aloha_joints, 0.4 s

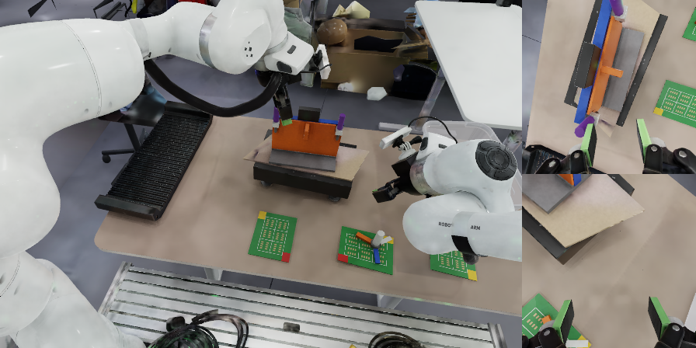R joints 20 -17 4 -157 2 173 -18, 475 -202 126, 50 21 -84, 63 -76 18, 88. L joints -31 -3 1 -107 -5 119 43, 523 89 286, 18 -20 -96, -93 -37 -9, 50. Camera -113 37 798, 64 11 -76, 17 -99 0
[-0.539, -0.055, 0.018, -1.861, -0.085, 2.074, 0.749, 0.57, 0.353, -0.292, 0.074, -2.732, 0.027, 3.026, -0.310, 1.00]

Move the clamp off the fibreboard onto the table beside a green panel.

[-0.537, 0.276, 0.019, -1.345, -0.133, 1.759, 1.008, 0.57, 0.353, -0.292, 0.074, -2.732, 0.027, 3.026, -0.310, 1.00]
